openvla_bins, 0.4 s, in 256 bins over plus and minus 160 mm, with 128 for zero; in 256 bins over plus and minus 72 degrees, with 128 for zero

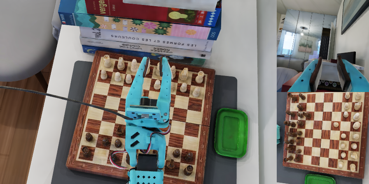R 31 -40 551, 4 -95 -32, 99 8 -11, 15. Camera 831, 2 -39 -92

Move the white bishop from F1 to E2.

125 95 198 69 121 126 30
